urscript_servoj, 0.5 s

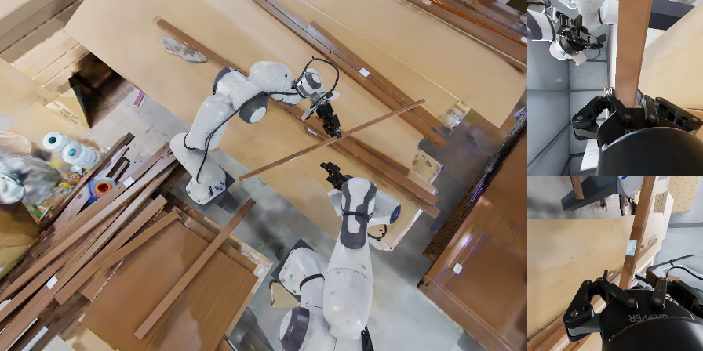R joints 12 -39 5 -165 66 130 -21, 333 -97 622, 14 73 -67, 7 67 74, 84. L joints -6 38 -6 -97 -71 90 44, 528 -38 558, -42 -89 -16, 6 15 -99, 50. Camera -43 -77 1602, 19 16 -97, 66 -75 0
servoj([0.2105, -0.6764, 0.0820, -2.8756, 1.1566, 2.2738, -0.3617]) # right
rq_move(14) # right
servoj([-0.0995, 0.6684, -0.1092, -1.6902, -1.2331, 1.5657, 0.7757]) # left
rq_move(111) # left

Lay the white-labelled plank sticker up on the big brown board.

servoj([0.2218, -0.2688, -0.1142, -2.6697, 1.4171, 2.1115, -0.7482]) # right
servoj([0.0057, 0.6311, -0.1699, -1.8992, -1.4763, 1.4809, 0.9252]) # left
rq_move(225) # left
